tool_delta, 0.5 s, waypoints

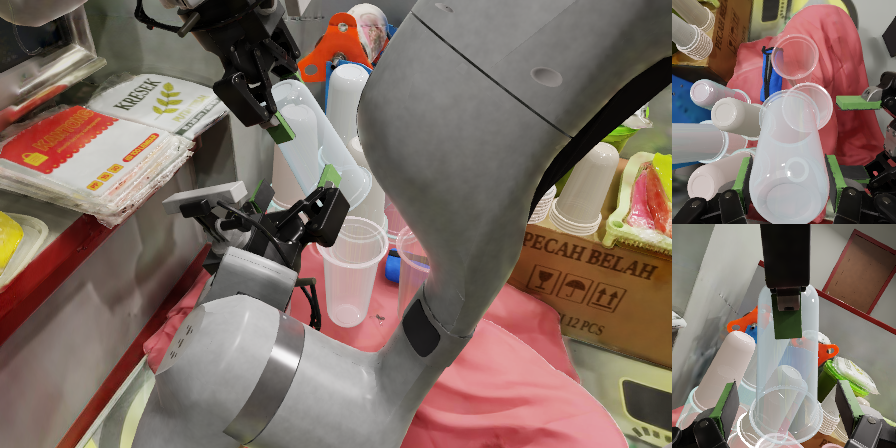R -31 389 499, 24 -14 96, 84 -47 -27, 87. L -38 338 549, 51 86 0, -25 14 -96, 65. Camera 668, 2 68 73, 100 -3 0

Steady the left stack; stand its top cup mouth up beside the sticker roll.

R498501562499498505501 L500500500500500500501
